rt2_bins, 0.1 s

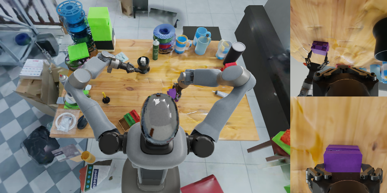R 481 -166 50, 9 23 -97, -99 -10 -12, 94. L 599 94 192, 4 -87 -49, 99 11 -12, 0. Camera -190 39 1229, 48 2 -88, 2 -100 -1

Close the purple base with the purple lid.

0 129 127 127 127 134 128 125 128 128 128 128 128 128 255
